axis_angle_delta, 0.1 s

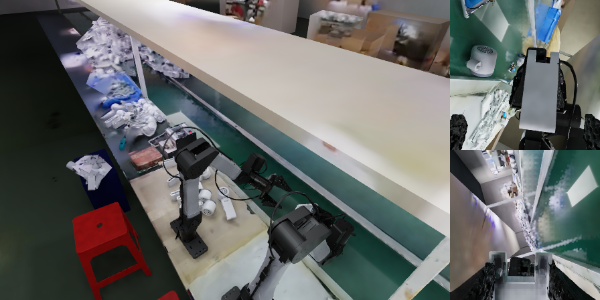R 420 -82 136, 55 82 -15, -32 4 -95, 40. L 365 21 147, 37 -88 -29, 39 -13 91, 88. Camera -238 -383 931, 47 63 -61, 80 -60 0

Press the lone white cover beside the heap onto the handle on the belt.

right position: 0.3 1.3 1.0; rotation: 0.55 -0.27 0.79 5.6; gripper: 0.0
left position: 0.0 -1.0 2.1; rotation: -0.58 -0.61 -0.55 7.6; gripper: 8.8
